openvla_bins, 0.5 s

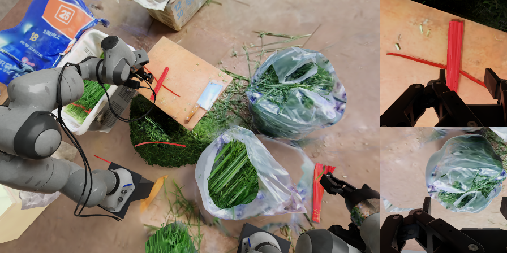R 444 154 571, 33 -21 92, -91 -32 26, 88. L -233 -246 1066, 19 20 96, -91 -32 24, 53. Camera 1444, -17 -26 -95

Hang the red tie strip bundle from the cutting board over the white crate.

128 128 128 128 128 128 255 136 124 150 122 127 130 152
